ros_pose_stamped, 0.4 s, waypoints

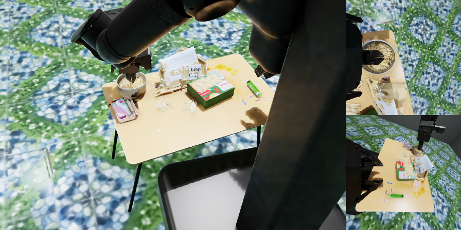R 243 -139 159, 29 50 -81, 17 -87 -47, 41. L 502 253 56, 29 -8 -95, -26 -97 0, 1. Camera -457 447 835, 66 -25 -71, -36 -93 0
right_pose: {position: {x: 0.2425, y: -0.1388, z: 0.1592}, orientation: {x: -0.951, y: -0.047, z: -0.166, w: 0.255}}
right_gripper: {position: 0.0410}
left_pose: {position: {x: 0.5015, y: 0.2528, z: 0.0557}, orientation: {x: 0.980, y: -0.130, z: 0.152, w: 0.018}}
left_gripper: {position: 0.0006}

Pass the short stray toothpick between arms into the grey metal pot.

right_pose: {position: {x: 0.2425, y: -0.1388, z: 0.1592}, orientation: {x: -0.951, y: -0.046, z: -0.165, w: 0.256}}
right_gripper: {position: 0.0414}
left_pose: {position: {x: 0.5039, y: 0.2514, z: 0.0578}, orientation: {x: 0.979, y: -0.131, z: 0.155, w: 0.019}}
left_gripper: {position: 0.0000}
